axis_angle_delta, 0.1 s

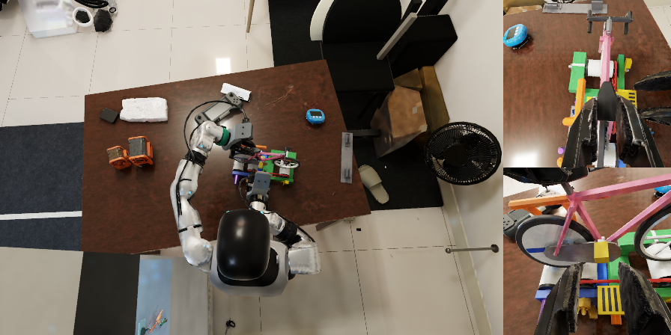R 288 -24 136, 94 -5 -33, -12 -97 -20, 31. L 351 -1 201, -10 -80 -59, -99 14 -2, 18. Camera 1 -12 1078, 31 2 -95, 1 -100 -1

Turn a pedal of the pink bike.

right position: 0.7 -0.1 -0.3; rotation: 0.80 -0.02 0.59 0.4; gripper: 3.2
left gripper: 0.0
